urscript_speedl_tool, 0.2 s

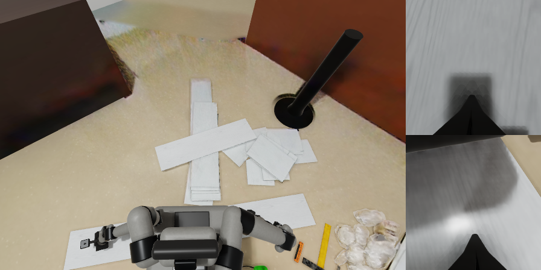R 280 1311 106, -75 64 17, 22 -1 98, 0. L -626 1311 -39, -62 76 -18, -28 0 96, 0. Camera 1331, 2 87 49, 100 -2 0

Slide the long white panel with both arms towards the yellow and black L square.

speedl(in_tool([-0.025, 0.013, -0.023, -0.05, -0.04, 0.04]), a=5) # right
rq_move(255) # right
speedl(in_tool([-0.028, -0.015, -0.022, 0.06, -0.04, -0.07]), a=5) # left
rq_move(255) # left
